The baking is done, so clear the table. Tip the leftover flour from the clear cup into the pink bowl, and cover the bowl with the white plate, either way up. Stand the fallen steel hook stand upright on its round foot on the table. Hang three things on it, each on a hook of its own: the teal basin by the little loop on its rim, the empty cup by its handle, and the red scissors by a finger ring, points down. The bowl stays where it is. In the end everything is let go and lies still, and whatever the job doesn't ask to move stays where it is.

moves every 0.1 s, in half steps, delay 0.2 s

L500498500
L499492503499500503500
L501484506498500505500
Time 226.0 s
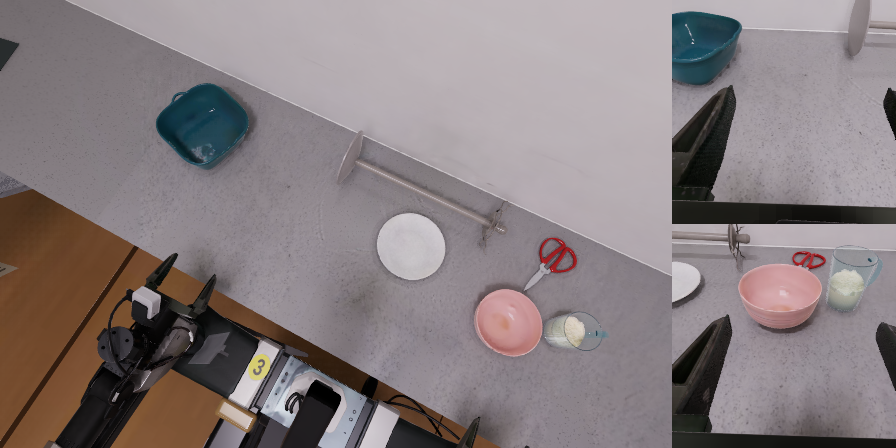C572 R575701216548512587588498452088 L428697292545508589589496455089

L501474511498500510500
L503468514499500512500
L506462520499500514500
L507456526498498517500
L512450532497500520500
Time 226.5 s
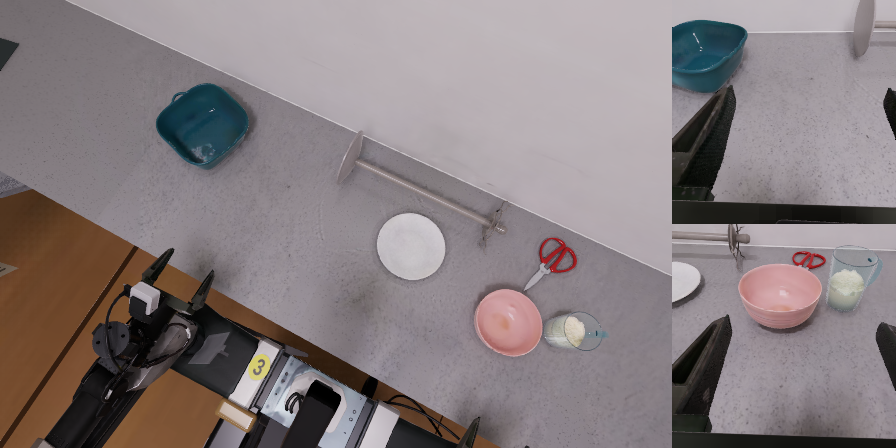C572 R575701216548512587588498452088 L428692294544511589590502456089

L517446541497500524500
L525446548498502526500
L530446557496502527500
L538448564497500529500
L547452572499500532500
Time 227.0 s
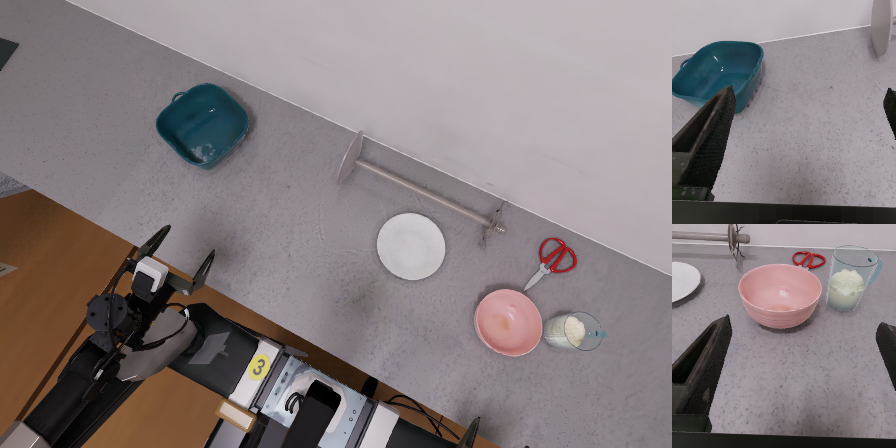C572 R575701216548512587588498452088 L431679303541519589588519456089

L574460572497512533500
L574468581498506535500
L585476584499504537500
L598488584498506539500
L609500583498508539500
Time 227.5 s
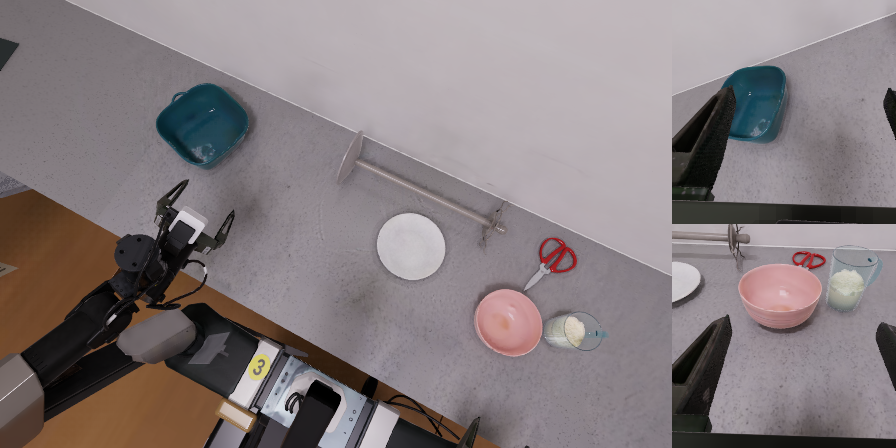C572 R575701216548512587588498452088 L443668320534530589578543455089

L616514579499508541500
L625528574500510543500
L632542566502512542500
L635554558502510542500
L633566547502510542500
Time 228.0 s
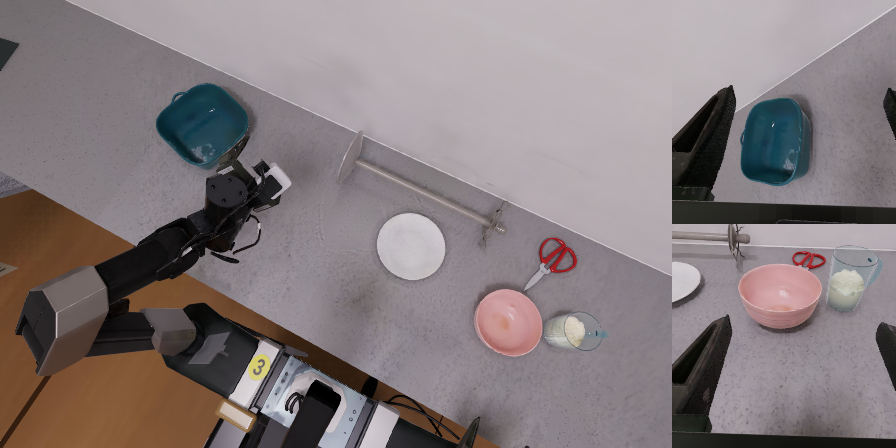C572 R575701216548512587588498452088 L468669339527539588556568452089

L635576537503512539500
L631586526503512539500
L626594515504512538500
L618598505503512537500
L609602497505510536500
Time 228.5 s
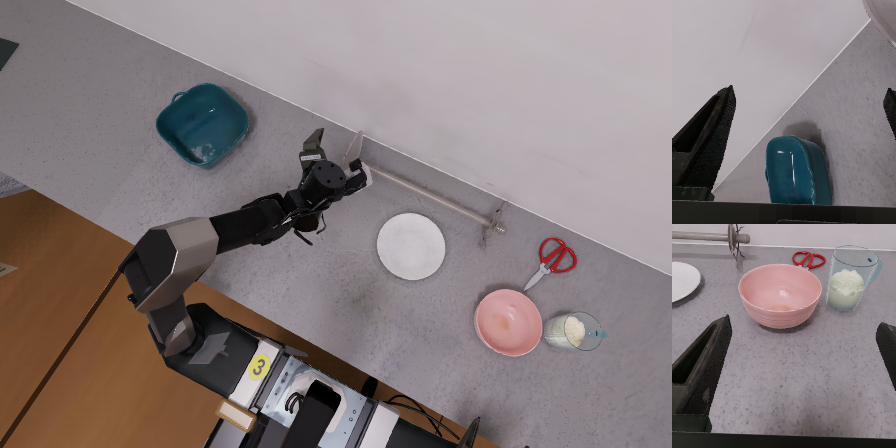C572 R575701216548512587588498452088 L497684350520544587525584452089

L599598491506510533500
L588600483505510531500
L577594480503510528500
L567586476504508525500
L555576476505508522500
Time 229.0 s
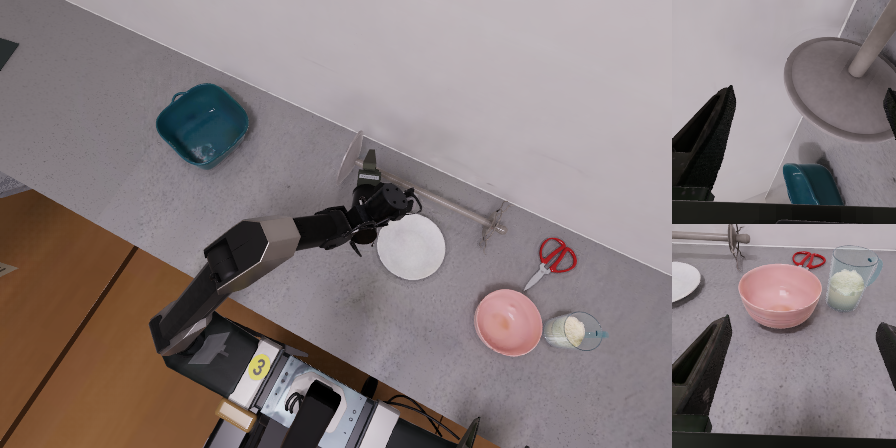C572 R575701216548512587588498452088 L520706350514545588496589455089

L544566477503506519500
L534554480503504514500
L526540484504504512500
L516526487502504508500
L509514491
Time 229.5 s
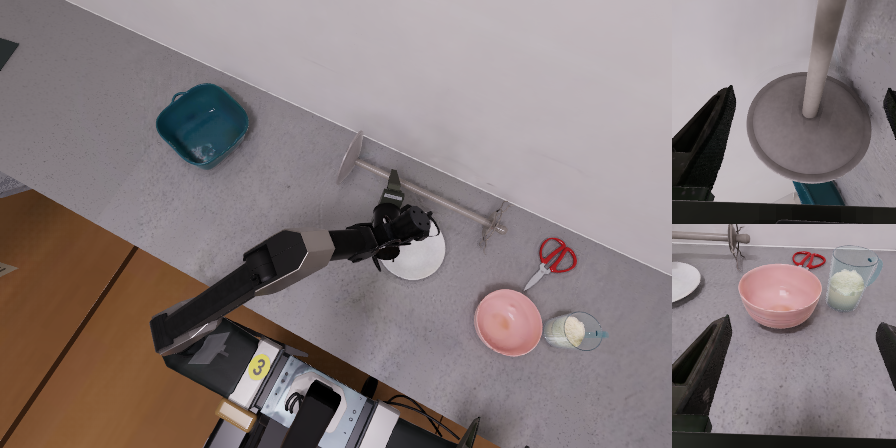C572 R575701216548512587588498452088 L530721346510545589479588458089

L506504494
L506502494
L504502495
L504502495
L504504495
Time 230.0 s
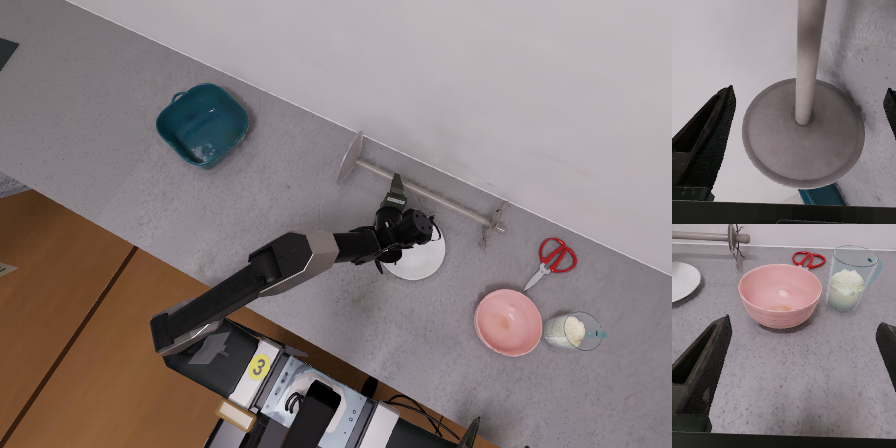C572 R575701216548512587588498452088 L531723346510545589477588458089

L504504495
L503504496
hold
hold
hold
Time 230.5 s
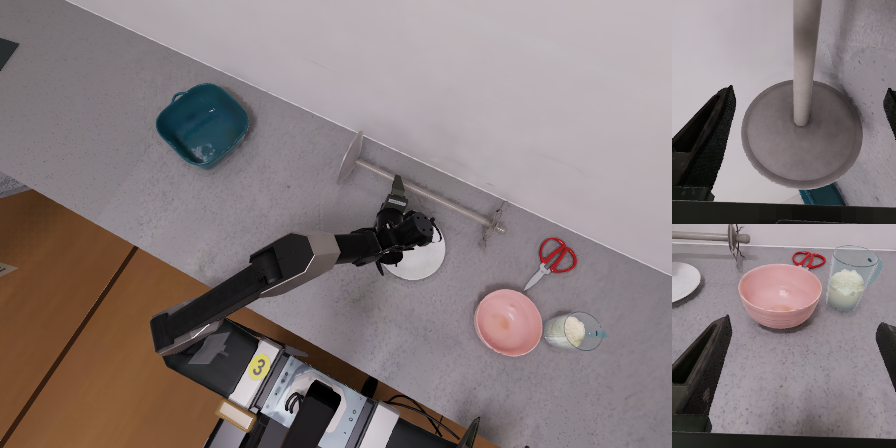C572 R575701216548512587588498452088 L532724345511545589477588459089

L505510522500496500464
L511522546500492500464
L510532558500492500478
L502534564500494500500
L501528558500496500482
L500524552499498498482
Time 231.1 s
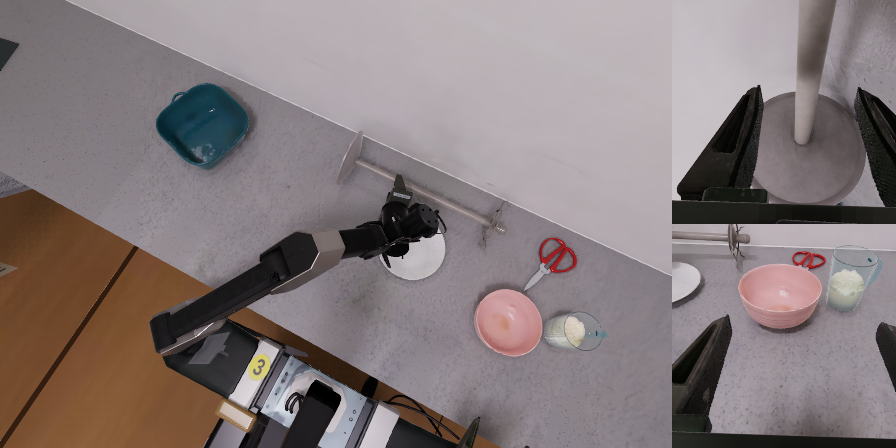C572 R575701216548512587588498452088 L535727351508544589478588459054

L499516532499500498460
L497508515500498500463
L499500503500498500477
L499500503500500500484
L499500503499500498484
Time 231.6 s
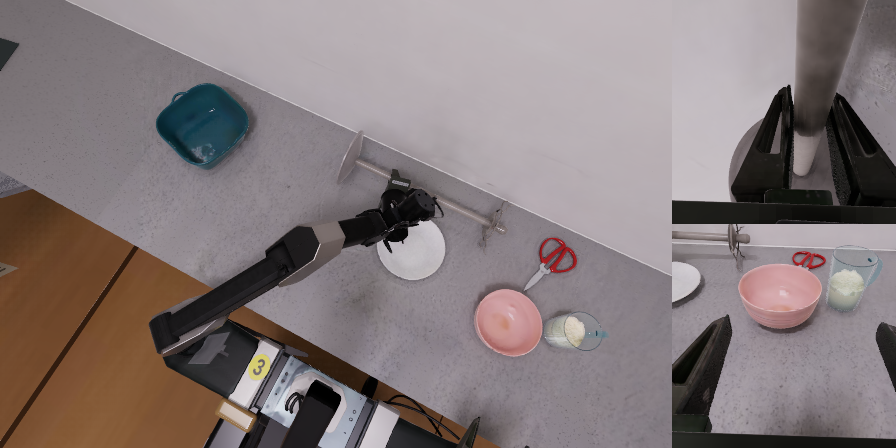C572 R575701216548512587588498452088 L535731360507544589478588458017

L499500503499500498484
L498482501
L499466498
L494446492
L489420488
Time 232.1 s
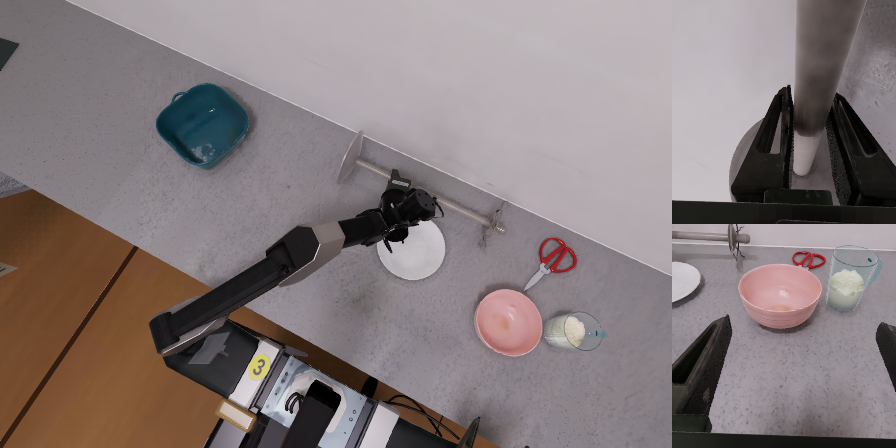C572 R575701216548512587588498452088 L535731359507545589477588457017

L485398488506498494490
L486378487509498491490
L496394493510498488490
L503422501509496486490
L503448505508496489490
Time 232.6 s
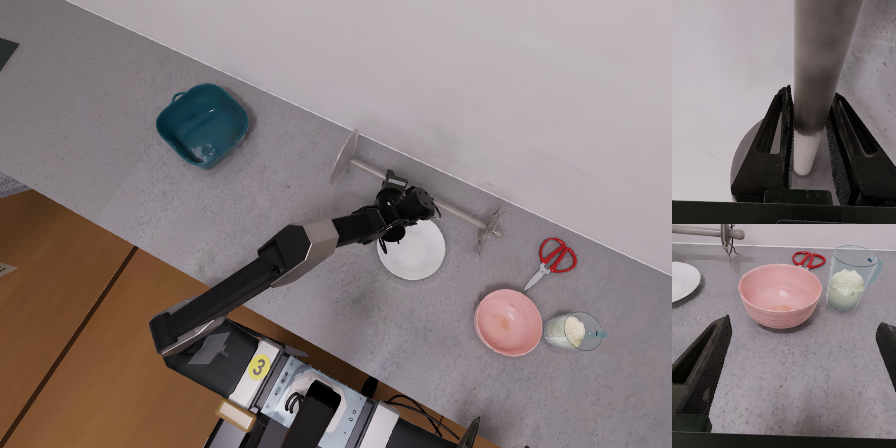C572 R575701216548512587588498452088 L531723356505549587472585454017

L501458506507496492490
L501456506509498491490
L502452508508498489490
L503458505506498490490
L502470504503498494490
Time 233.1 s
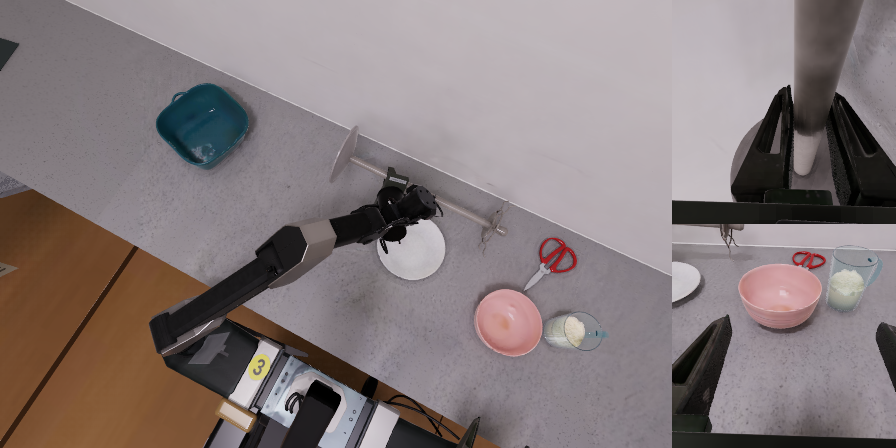C572 R575701216548512587588498452088 L531720356506547588474586455017

L501488502
hold
hold
hold
L501494497493504486490
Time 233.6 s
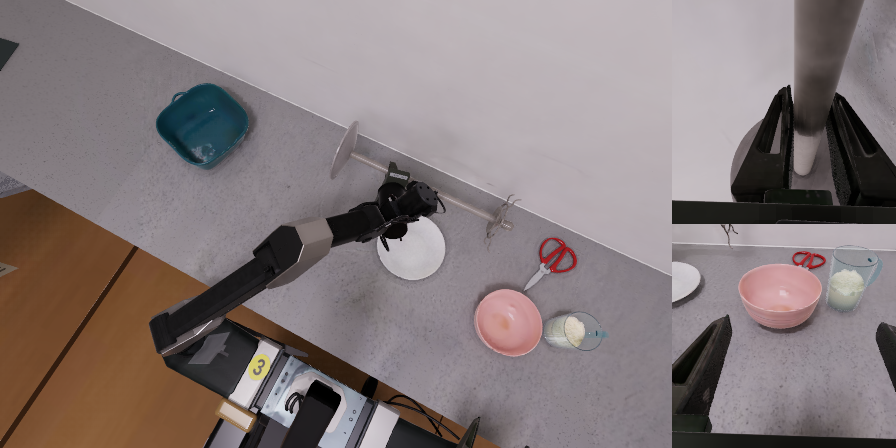C572 R575701216548512587588498452088 L531715356506545589477587457017

L501488497483508473490
L496476497481508467490
L491466500481508467490
L486470503480506466490
L483478498480506466490
L483482489481508467490
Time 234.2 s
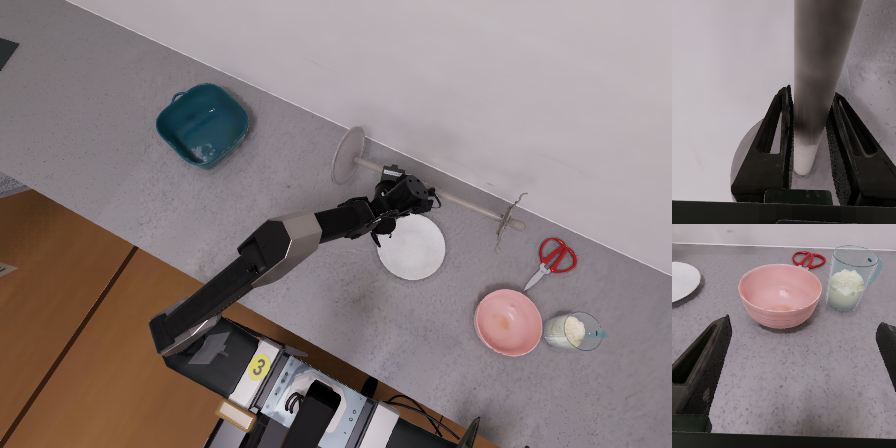C572 R575701216548512587588498452088 L532713353525555580494583444017

L481482485479510468490
L476482481478508466490
L474480480480506466490
L466484475481506467490
L465488469478508466490
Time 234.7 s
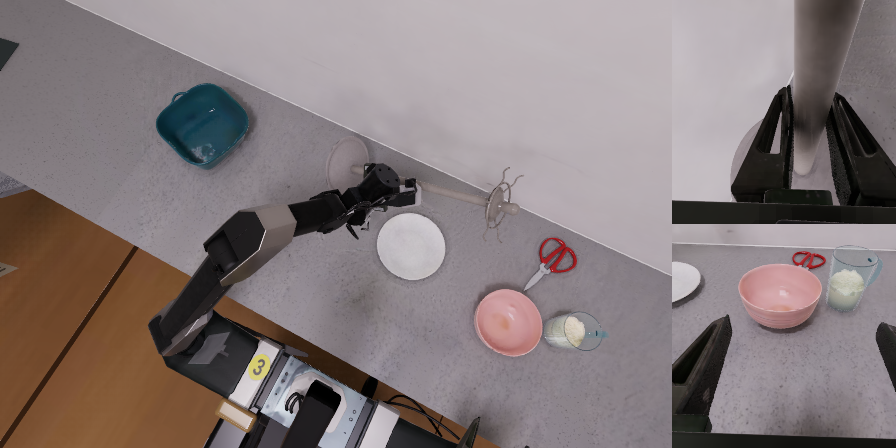C572 R575701216548512587588498452088 L528710349546560565511569429017

L459492461478510466490
L455494458478508466490
L448498453478506466490
L446502449476508467490
L466502466485506481490
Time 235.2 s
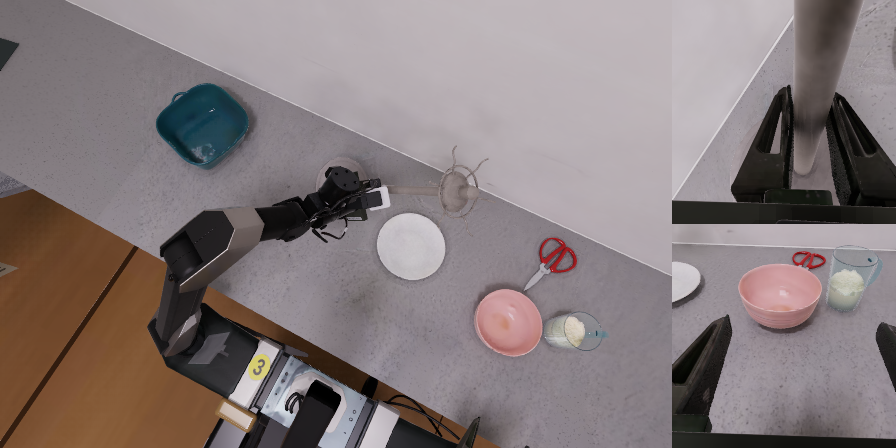C572 R575701216548512587588498452088 L519709340566556551524548416017

L465504469488506481490
L462506459483508473490
L469504467484506479490
L469510471485506481490
L471510470482508474490
